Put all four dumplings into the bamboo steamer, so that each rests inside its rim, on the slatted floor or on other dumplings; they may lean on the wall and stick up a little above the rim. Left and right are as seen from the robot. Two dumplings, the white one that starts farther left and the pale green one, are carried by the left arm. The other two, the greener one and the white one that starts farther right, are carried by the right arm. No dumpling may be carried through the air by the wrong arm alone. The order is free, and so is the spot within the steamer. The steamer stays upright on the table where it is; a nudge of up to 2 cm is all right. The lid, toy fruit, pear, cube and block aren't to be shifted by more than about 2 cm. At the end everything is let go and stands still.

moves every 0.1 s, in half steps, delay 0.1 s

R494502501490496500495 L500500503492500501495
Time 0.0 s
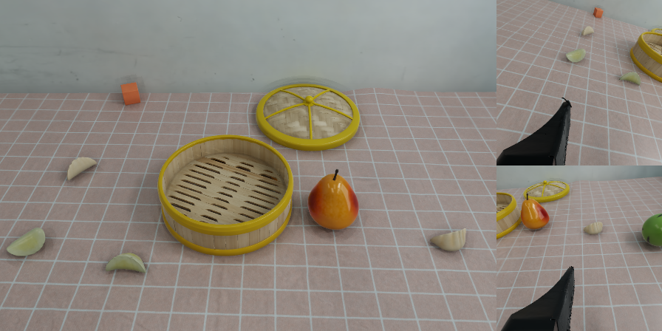C543 R579601297502540592600504496100 L432603293501542591597479509100

R488502503483492499495 L499502504483500502495
R475500508471484498490 L499500514469500503490
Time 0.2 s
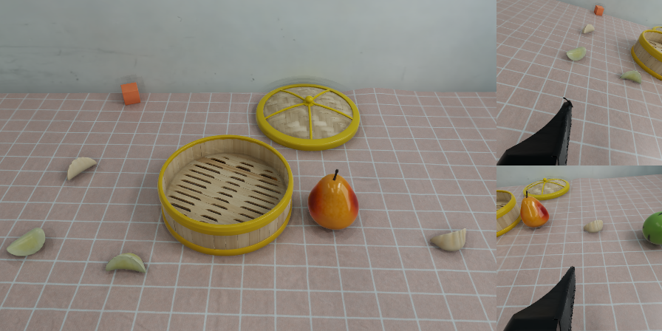C543 R578603297501544590600504497096 L431605293501546589598480510095

R464496512464476494490 L498494522461500504490
R448498517459466490490 L497494539452502505490
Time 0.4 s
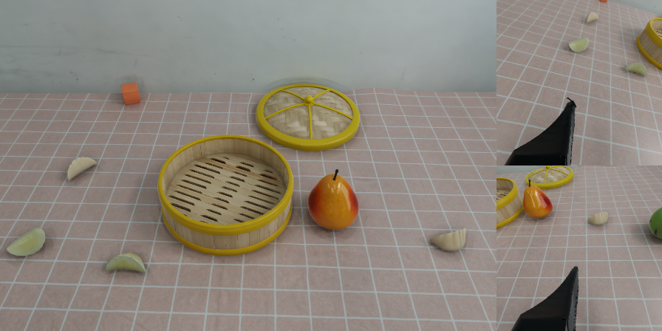C543 R575603298496553585600503503088 L431605294500556583598482512087

R437500521456460488490 L496496550445502508490
R423502526456456485490 L494500575444506509490
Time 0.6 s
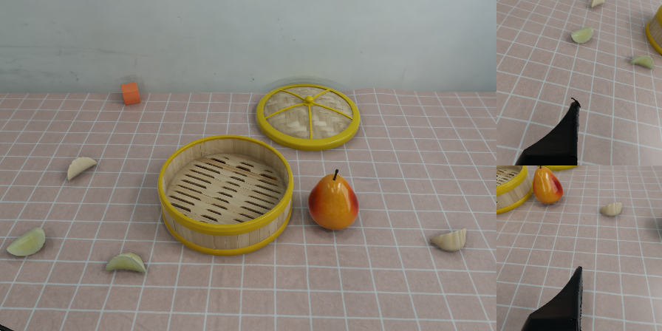C543 R570604300489564576599500514080 L431605298499569573598486514080

R416502528457452483490 L492504591441508509490
R408502532461452479490 L489506617446516510490
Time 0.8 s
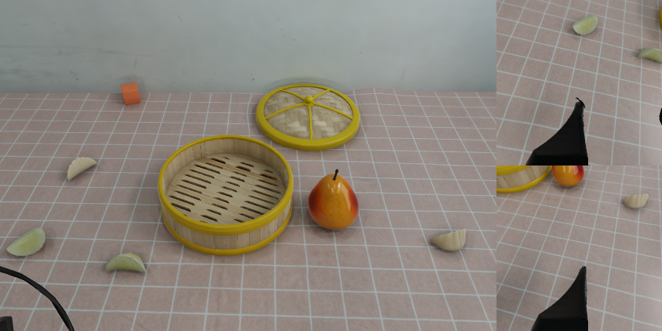C543 R562604302482574565596499527073 L430605305498580560599492514072

R403504535465448477490 L489508632448522510490
R388504538468446477490 L490510643458528508490
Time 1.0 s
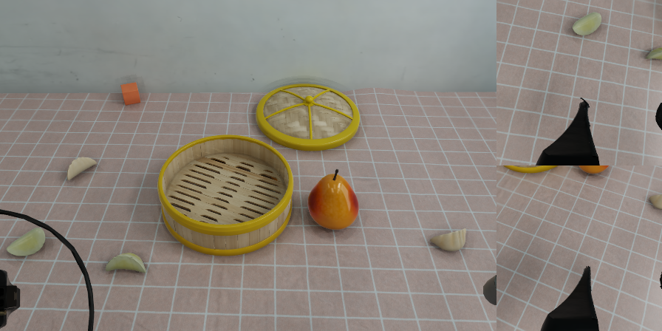C543 R554605305478582553591497541065 L429606315498589546599497510065

R379506542472444475490 L490514643464530507490
R364506545474444474490 L490510643473534504493
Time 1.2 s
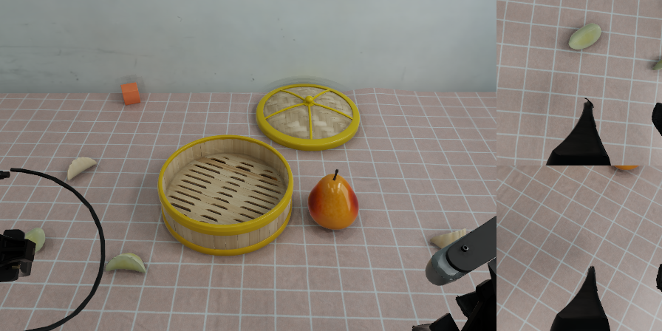C543 R544606308477588542583495555058 L428608328500593536600500502057

R356508546479444475490 L490510643479536501500
R350506549485446478494 L490510643486540499500
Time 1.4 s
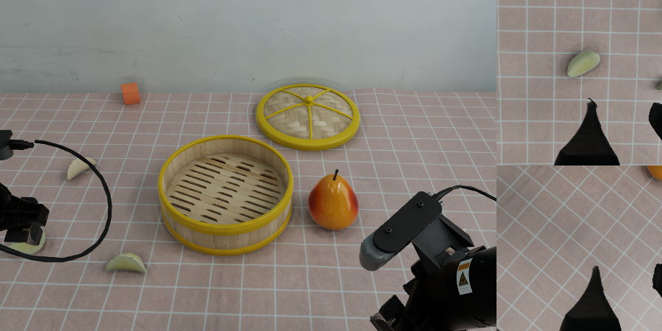C543 R531608312478592532573494568050 L427609340502596530600501492054

R349508551488448480500 L492510645488540498500
R349508551493452484500 L492510645496540499500
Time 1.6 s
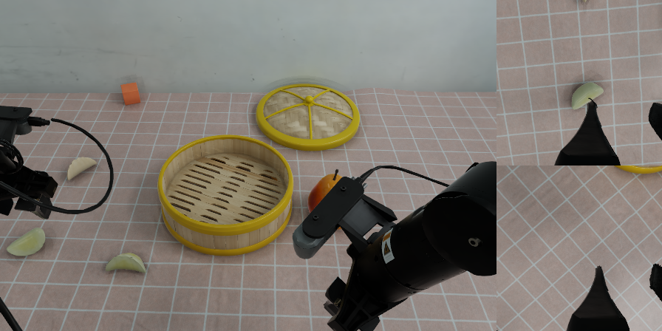C543 R518609317479594526561492579048 L426610352505596526598500481054

R350508549496456486500 L493508643501540498500
R349506548500458490500 L493508633508538499500
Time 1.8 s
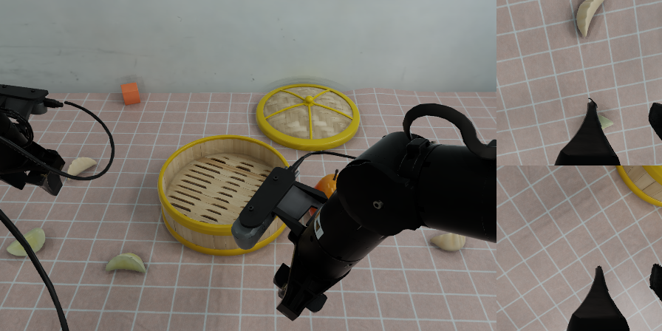C543 R505610322480595522550491586048 L425612365508596525596500470054

R350506547502460494500 L494506623513534500500
R352506548507464498500 L496504594513526500500
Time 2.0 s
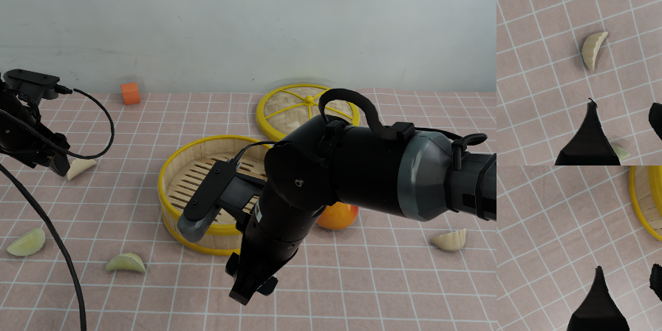C543 R492611326479596520540490591048 L423613376510596528592501461054

R352504551509466502500 L498500573510520500500
R361504545512470507500 L502498540506512499500
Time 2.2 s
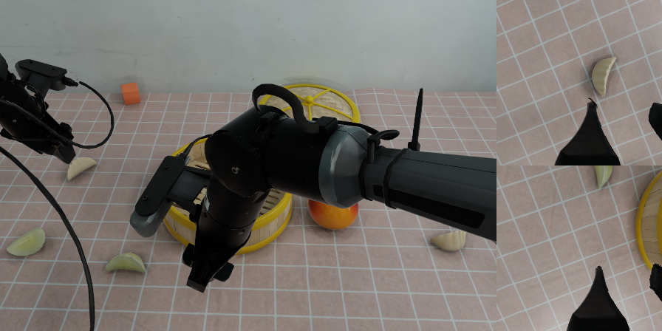C543 R479612331477595520531487594048 L423614383512595530590503456054

R373502544514474508500 L503496515503506500500
R401500531511480509500 L503496502
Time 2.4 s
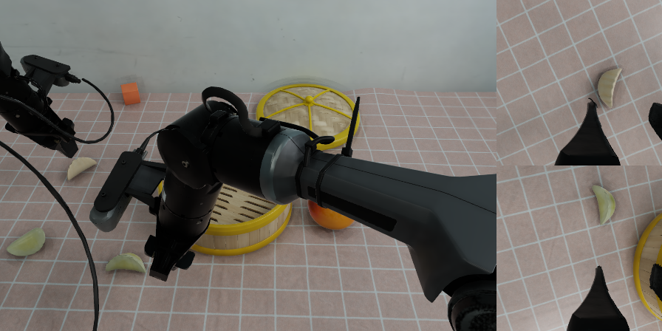C543 R467613335472593522524484596048 L423614385512594531589504454054

R423500523509484507500 L503494502
R458498510506490505500 L504494501
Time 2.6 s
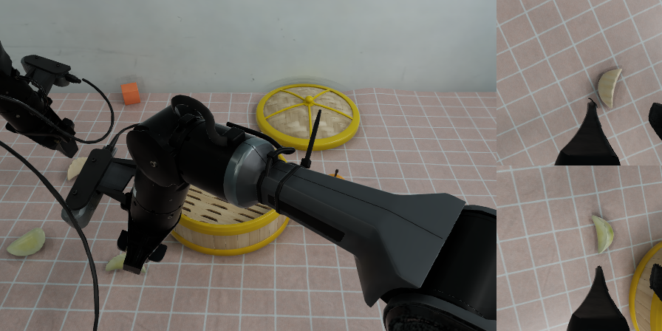C543 R460614338469592524520482596048 L423614385512594531589504454054

R480496502503496502500 L504494501
R494494498 L504496501
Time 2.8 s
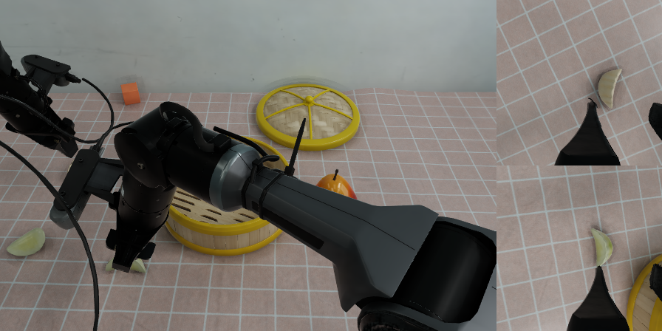C543 R458614338468592524519481596048 L423614385512594531589504454054

R497490498 L502496501
R497492498 L502496501
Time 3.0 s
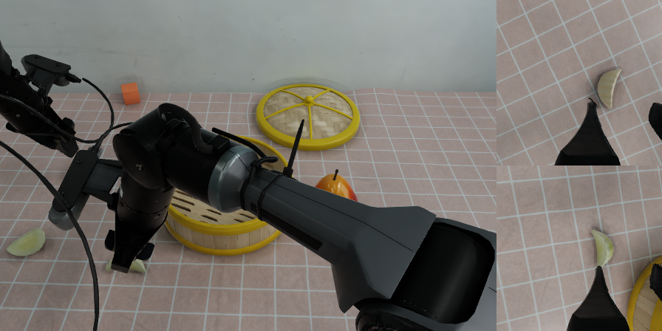C543 R458614338468592524519481596048 L423614385512594531589504454054

R497492498
R498492499
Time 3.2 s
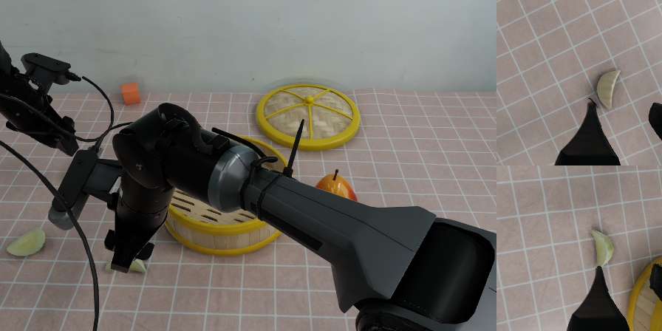C543 R458614338468591525519481596048 L423614385513594531589504454054

R500496497
hold
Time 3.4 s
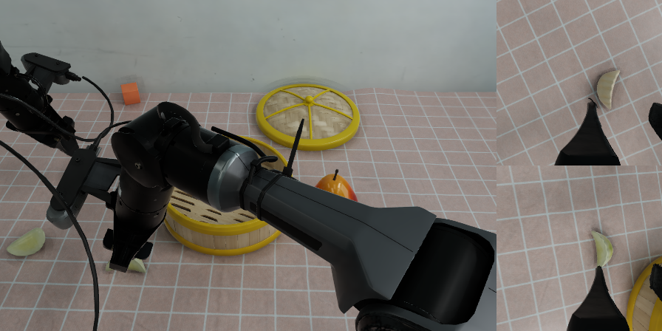C543 R458613338468591525519481596048 L423614385513594531588504454054

hold
R486528502495498503500 L503532512498502503500
R472560503491496505500 L504562524494504508500
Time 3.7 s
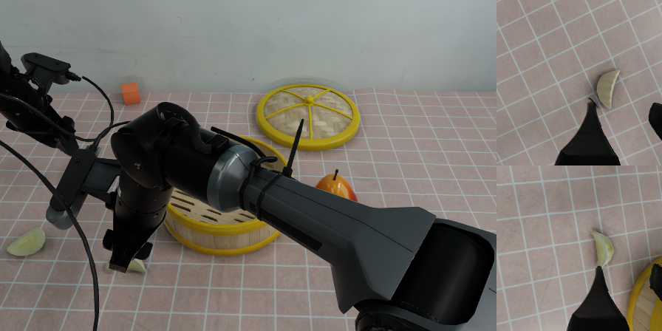C543 R457614338468591524519481596048 L423614385513594531588504454054

R465582505491496505500 L504584527490504510500
R465592508492496504500 L507592523487504510500
